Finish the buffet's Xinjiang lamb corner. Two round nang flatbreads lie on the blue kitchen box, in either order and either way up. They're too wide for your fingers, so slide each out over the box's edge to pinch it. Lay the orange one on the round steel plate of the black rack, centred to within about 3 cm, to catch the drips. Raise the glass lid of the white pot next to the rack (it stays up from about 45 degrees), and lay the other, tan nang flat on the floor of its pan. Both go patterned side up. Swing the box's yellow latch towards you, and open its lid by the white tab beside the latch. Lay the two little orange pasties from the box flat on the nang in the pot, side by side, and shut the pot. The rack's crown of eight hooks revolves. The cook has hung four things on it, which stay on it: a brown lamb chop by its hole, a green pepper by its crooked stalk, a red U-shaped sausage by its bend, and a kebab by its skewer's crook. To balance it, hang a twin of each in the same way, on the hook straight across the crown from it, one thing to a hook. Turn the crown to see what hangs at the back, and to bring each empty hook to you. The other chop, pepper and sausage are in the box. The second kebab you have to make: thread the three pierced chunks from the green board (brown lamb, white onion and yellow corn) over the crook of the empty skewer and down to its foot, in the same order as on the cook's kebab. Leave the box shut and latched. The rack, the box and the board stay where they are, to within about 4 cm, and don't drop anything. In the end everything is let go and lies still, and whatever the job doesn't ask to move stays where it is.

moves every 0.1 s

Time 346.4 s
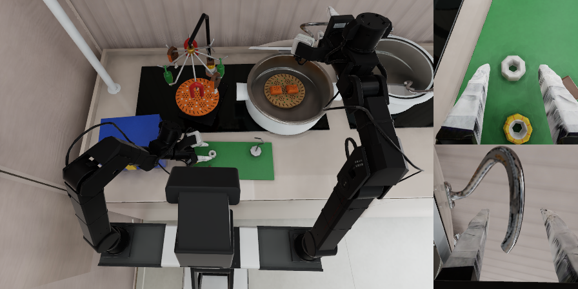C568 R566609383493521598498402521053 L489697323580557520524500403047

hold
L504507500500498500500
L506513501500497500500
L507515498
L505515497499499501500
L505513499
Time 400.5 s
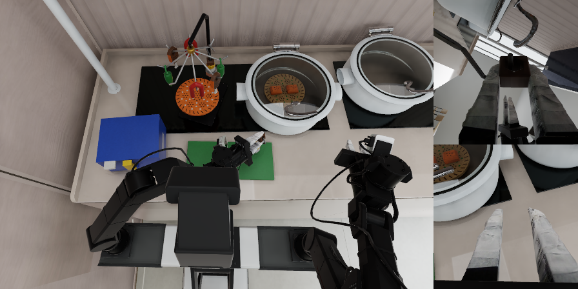C568 R596651315526542587596499472028 L535673328576509564479410538026

L501496500509501507490
L501495499509501506490
L501495499509501506490
L501495499510501506490
L501495500510501506490
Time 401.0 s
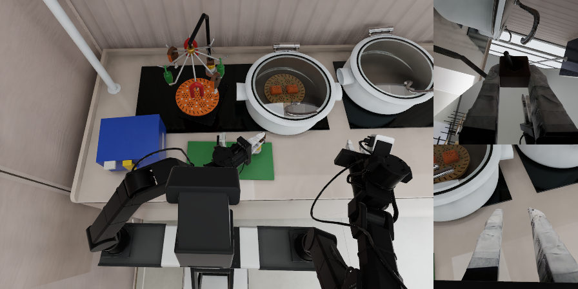C568 R596651315526542587596499472028 L535673327577509564492403522026

L501495500509500506490
L501497500509500507490
L501496499509501507490
L501497499511501508490
L501497499513501509490
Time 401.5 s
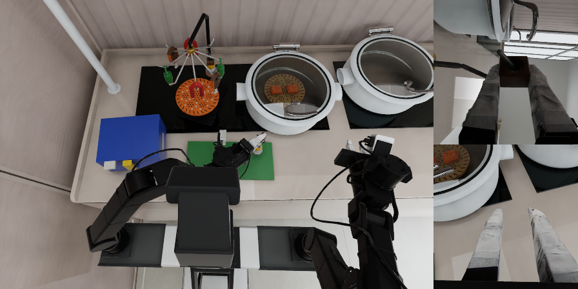C568 R596651315526542587596499472028 L535672327576508564507400504026

L502497499514501510490
L502499499514501512490
L502500498514501512490
L503500498514502512490
L503501498514502512490
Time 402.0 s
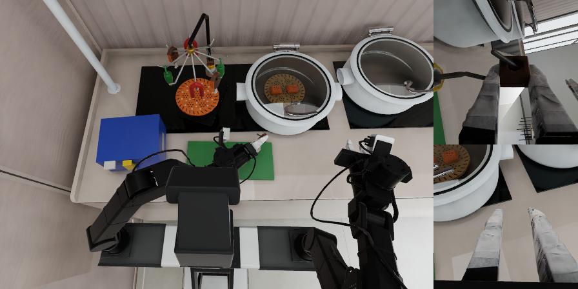C568 R596651315526542587596499472028 L536672326576508564528407478026

L502502499514501512490
L502503498514501512490
L503504498514501511490
L503510498511501509490
L503517498509501507490
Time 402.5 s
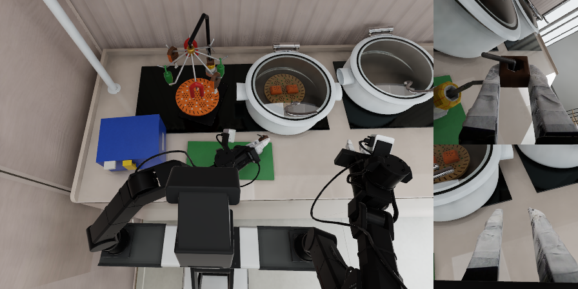C568 R596651315526542587596499472028 L537673326576507564544421456026

L504520497510501509490
L505523495511501511490
L504518495512502512490
L502513497514502513490
L500510499514501514490
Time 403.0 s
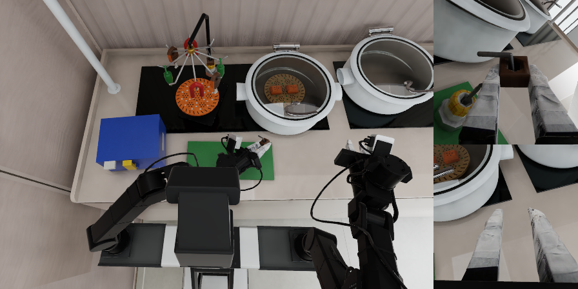C568 R596651315526542587596499472028 L538678325576505564556444439026

L500510499513501514490
L500510499513501514490
L500510499514501514490
L499510500514501513490
L499510500513502513490
